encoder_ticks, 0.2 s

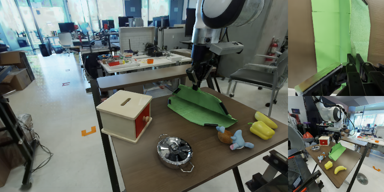R joints -8 48 15 -94 -15 140 1, 678 72 121, -1 3 -100, -23 97 3, 9. Camera 260 455 357, 83 -31 -46, -36 -93 -3
1959,2594,2220,982,1876,3644,2055,9

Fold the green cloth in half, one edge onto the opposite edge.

2012,2661,2187,1008,1850,3690,2112,0
